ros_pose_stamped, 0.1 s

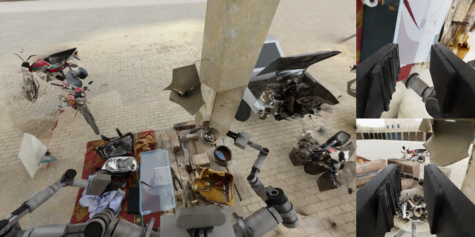R 645 -408 195, 67 74 -5, 75 -67 0, 22. L 270 457 190, 11 -72 -69, 34 -62 71, 30. Camera -122 73 1206, 70 -4 -72, -7 -100 -1
right_pose: {position: {x: 0.6453, y: -0.4078, z: 0.1949}, orientation: {x: -0.661, y: -0.295, z: -0.630, w: 0.282}}
right_gripper: {position: 0.0221}
left_pose: {position: {x: 0.2699, y: 0.4567, z: 0.1895}, orientation: {x: 0.900, y: 0.182, z: -0.018, w: 0.396}}
left_gripper: {position: 0.0295}

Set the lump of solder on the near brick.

right_pose: {position: {x: 0.6457, y: -0.4091, z: 0.1922}, orientation: {x: -0.661, y: -0.296, z: -0.629, w: 0.283}}
right_gripper: {position: 0.0227}
left_pose: {position: {x: 0.2816, y: 0.4441, z: 0.1908}, orientation: {x: 0.868, y: 0.248, z: -0.051, w: 0.427}}
left_gripper: {position: 0.0289}
